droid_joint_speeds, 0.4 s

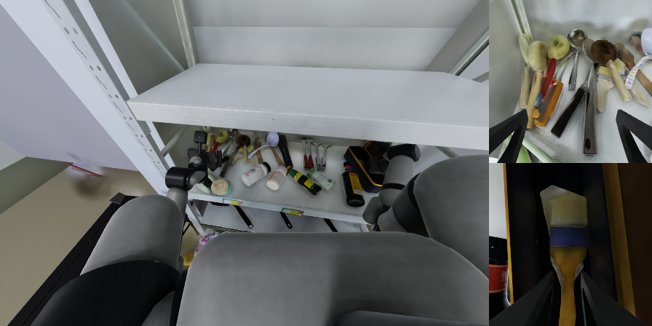R joints -12 23 37 -85 -32 61 -59, 518 -565 53, 51 -10 -85, -19 -98 0, 27. L joints 21 23 9 -150 23 56 1, 523 205 158, 90 -14 -41, -14 -99 1, 89. Torso joints 600. Base. Camera 65 59 563, 70 -1 -72, -1 -100 0

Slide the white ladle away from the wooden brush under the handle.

[0.03, 0.00, 0.00, -0.17, 0.00, 0.07, -0.01, 0.69, 0.00, 0.00, 0.00, 0.00, 0.00, 0.00, 0.00, 0.01, 0.000, 0.000, 0.000, 0.000]
